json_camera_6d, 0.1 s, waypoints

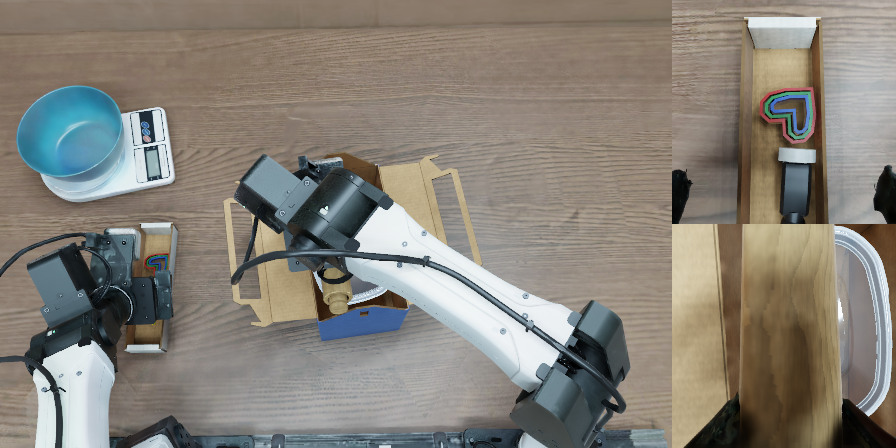R -8 22 749, 0 6 100, 99 -14 1, 36. L -295 86 847, 1 -22 98, 100 -2 -1, 82. Camera 900, -1 -36 -93
{"right": {"position": [-0.008, 0.022, 0.749], "rotation": [-0.145, -0.988, 0.057, 0.989, -0.145, 0.009], "gripper": 0.036}, "left": {"position": [-0.295, 0.086, 0.847], "rotation": [-0.025, -0.976, -0.215, 1.000, -0.023, -0.013], "gripper": 0.082}}

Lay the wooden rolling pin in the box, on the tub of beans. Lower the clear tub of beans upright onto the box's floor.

{"right": {"position": [-0.008, 0.027, 0.763], "rotation": [-0.154, -0.983, 0.104, 0.988, -0.153, 0.022], "gripper": 0.025}, "left": {"position": [-0.295, 0.087, 0.847], "rotation": [-0.017, -0.976, -0.217, 1.000, -0.014, -0.015], "gripper": 0.082}}
